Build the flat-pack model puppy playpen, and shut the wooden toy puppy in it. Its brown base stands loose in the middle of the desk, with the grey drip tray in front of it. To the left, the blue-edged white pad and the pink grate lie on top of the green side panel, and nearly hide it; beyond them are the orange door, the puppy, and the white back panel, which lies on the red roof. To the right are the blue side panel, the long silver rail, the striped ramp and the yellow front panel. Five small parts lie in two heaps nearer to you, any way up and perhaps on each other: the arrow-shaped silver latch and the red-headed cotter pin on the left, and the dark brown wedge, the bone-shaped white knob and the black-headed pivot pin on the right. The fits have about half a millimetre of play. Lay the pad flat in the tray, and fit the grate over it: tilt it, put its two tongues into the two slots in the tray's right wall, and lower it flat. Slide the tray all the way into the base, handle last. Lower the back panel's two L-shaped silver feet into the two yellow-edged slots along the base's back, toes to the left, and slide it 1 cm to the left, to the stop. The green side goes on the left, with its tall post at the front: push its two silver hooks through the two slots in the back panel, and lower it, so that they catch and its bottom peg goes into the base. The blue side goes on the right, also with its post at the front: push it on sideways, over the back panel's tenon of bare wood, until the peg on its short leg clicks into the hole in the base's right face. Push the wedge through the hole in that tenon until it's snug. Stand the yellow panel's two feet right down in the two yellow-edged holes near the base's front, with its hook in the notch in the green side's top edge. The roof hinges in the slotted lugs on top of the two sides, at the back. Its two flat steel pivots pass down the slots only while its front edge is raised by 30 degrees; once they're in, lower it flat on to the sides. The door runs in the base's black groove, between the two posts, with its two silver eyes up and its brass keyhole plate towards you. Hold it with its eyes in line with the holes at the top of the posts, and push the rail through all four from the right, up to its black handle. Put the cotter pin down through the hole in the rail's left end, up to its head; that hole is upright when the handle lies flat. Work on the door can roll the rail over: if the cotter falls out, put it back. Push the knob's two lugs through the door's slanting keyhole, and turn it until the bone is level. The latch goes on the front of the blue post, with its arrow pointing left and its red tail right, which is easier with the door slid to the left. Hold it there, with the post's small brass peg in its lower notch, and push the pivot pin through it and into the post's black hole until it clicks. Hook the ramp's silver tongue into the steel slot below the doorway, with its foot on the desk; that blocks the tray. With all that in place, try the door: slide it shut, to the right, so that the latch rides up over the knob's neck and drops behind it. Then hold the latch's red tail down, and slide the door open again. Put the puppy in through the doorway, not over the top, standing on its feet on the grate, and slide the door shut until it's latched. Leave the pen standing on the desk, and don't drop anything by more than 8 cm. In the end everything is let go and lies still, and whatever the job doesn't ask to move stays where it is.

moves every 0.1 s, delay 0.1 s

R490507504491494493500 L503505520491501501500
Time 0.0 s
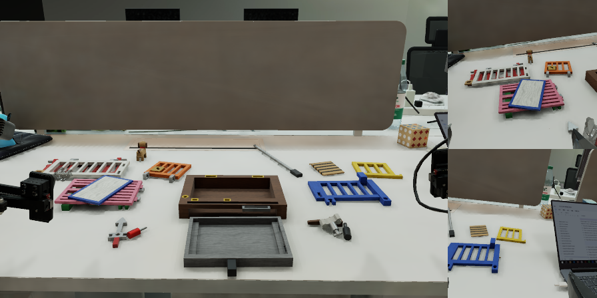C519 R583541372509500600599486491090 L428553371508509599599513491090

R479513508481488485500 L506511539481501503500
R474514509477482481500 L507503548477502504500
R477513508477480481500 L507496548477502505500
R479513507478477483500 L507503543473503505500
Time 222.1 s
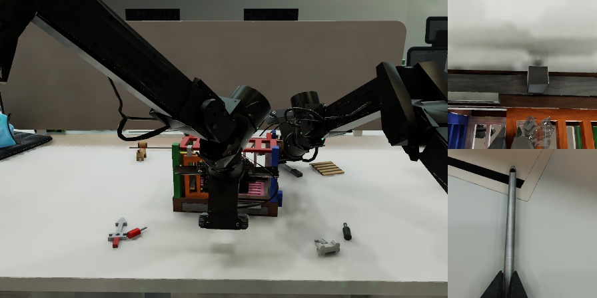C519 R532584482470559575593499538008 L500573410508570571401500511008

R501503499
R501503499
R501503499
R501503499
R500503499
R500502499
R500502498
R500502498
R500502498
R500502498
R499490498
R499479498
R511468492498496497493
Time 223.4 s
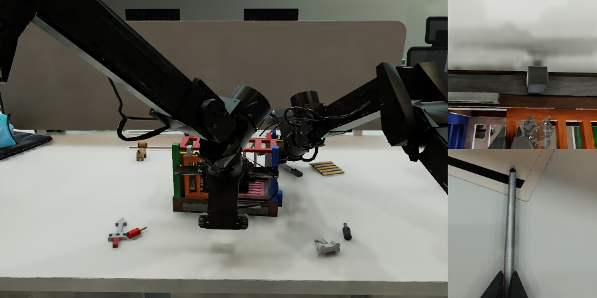C519 R532584482470559575592499538008 L500573410508570571401500511008

R522458489499492495493
R536454484500486492493
R546454481501481490493
R546457474500476489493
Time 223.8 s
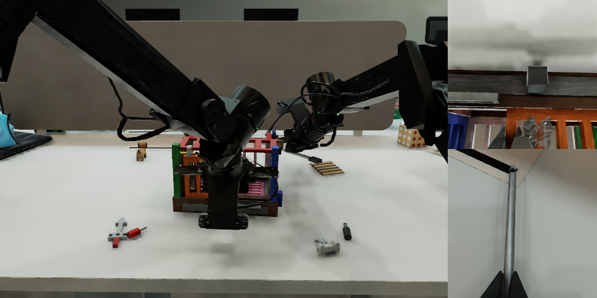C519 R542575476468568566587494548008 L500574410508570571401500511008

R541460469500472490493
R535458464502469492493
R530458461503466494493
R524460455506465498493
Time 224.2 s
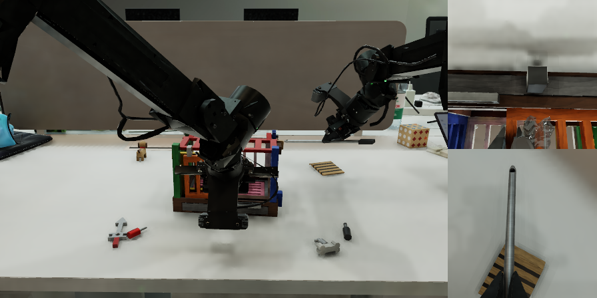C519 R559565464458576550567489574008 L500574410508570571401500511008

R519464449508465501493
R512471444510468504493
R506472442513471506493
R499476442516477508493
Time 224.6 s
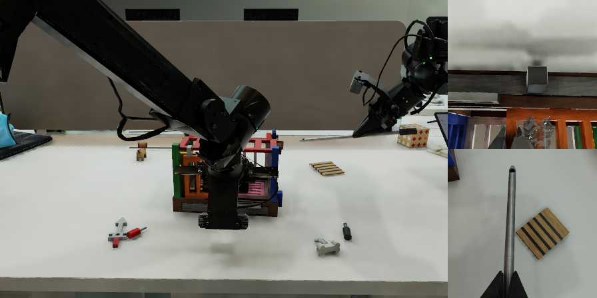C519 R567557448442574534538487592008 L500574410508570571401500511008

R493481443517480509493
R489486446517485509493
R487490448516488508493
R486493455514492507493
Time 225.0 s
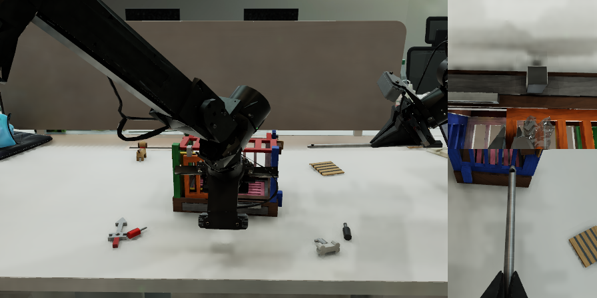C519 R567555420427563525515479597008 L500574410508570571401500511008

R486494462513494506493
R484494477511497504493
R483493489509498503493
R482492500507499503493
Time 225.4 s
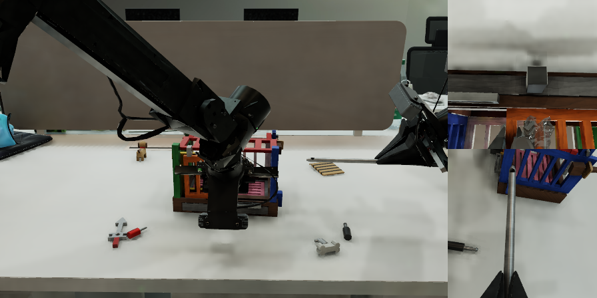C519 R563556405423558525511472596008 L500574410508570571401500511008

R482492504505499503493
R483492506504500503493
R483492507504500503493
R489491506504500503493
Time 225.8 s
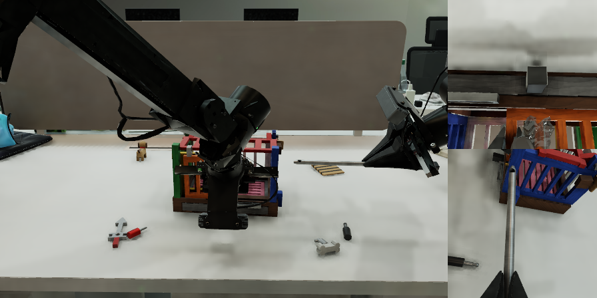C519 R557557404422557526510470595008 L500574410508570571401500511008

R495491505504500502493
R498491504503500502493
R498491504503500502493
R498491504504500502493
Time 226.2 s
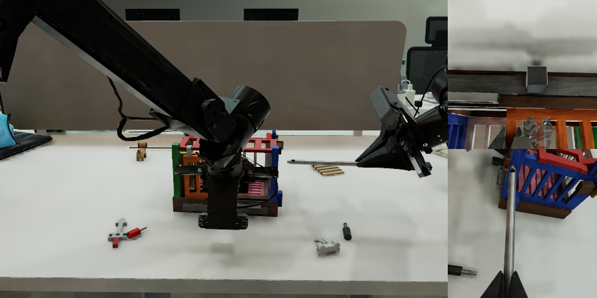C519 R555557405422557526510470595008 L500574410508570571401500511008

R498491504504500502493
R498492503503500502493
R499495501
R499497501
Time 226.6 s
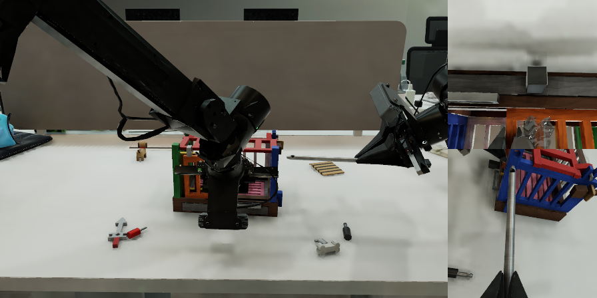C519 R555555405421555527510468594008 L500574410508570571401500511008

R499497500
R500498500
hold
hold
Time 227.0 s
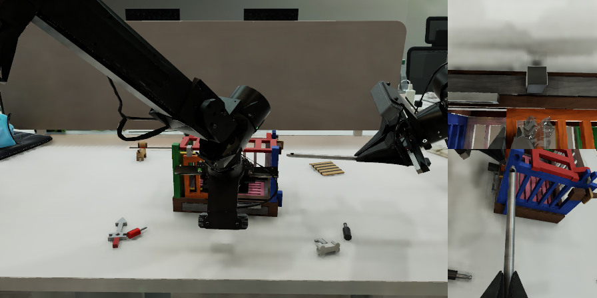C519 R554555405421554528510467594008 L500574410508570571401500511008

hold
R498499501500500499493
R496498502
R495497502501501498493
R495497503501501497493
R498500502
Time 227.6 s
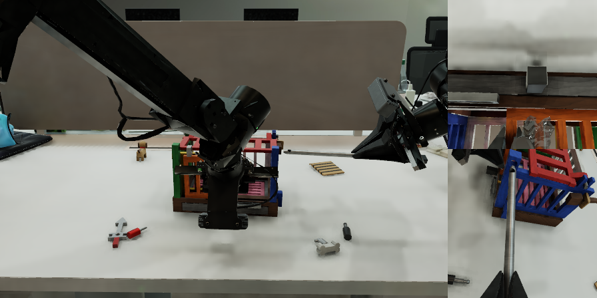C519 R553553406421554528511467594008 L500574410508570571401500511008

R501503501
R502503501
R502502501
R502502501
R502502501
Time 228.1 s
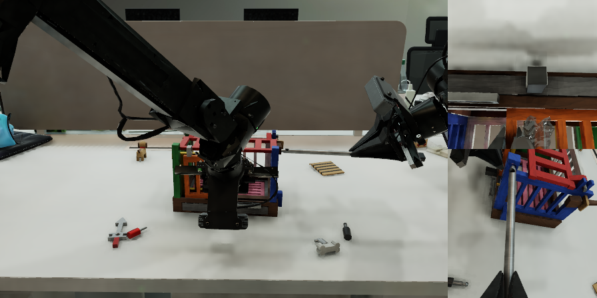C519 R552553406421555529510466594008 L500574410508570571401500511008

R501502500
hold
hold
hold
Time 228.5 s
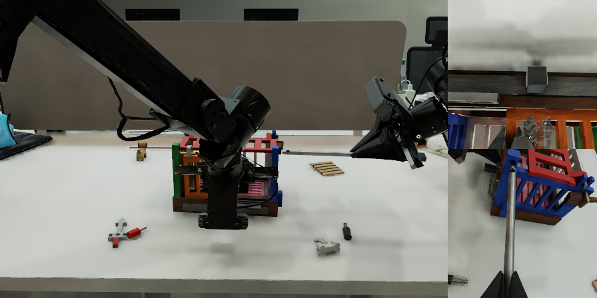C519 R553553406422556529511466593008 L500574410508570571401500511008

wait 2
R498501500
R496500500
R495500500
R496500500
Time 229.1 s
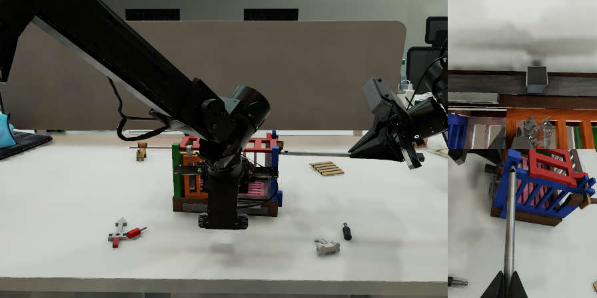C519 R552553406422556529510466594008 L500574410508570571401500511008

R497500500
R497500501
R495500501
R494500501498500500493
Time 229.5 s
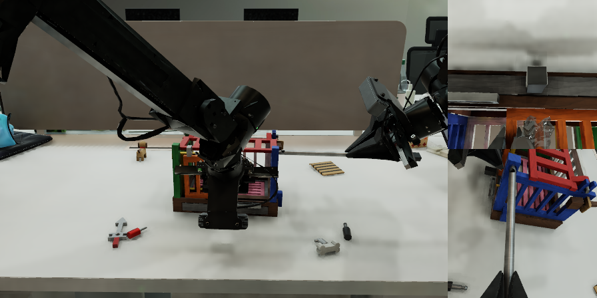C519 R550553406422556529510466594008 L500574410508570571401500511008

R494500501
R493500501497500501493
R492501501496500501493
R493501502497500501493
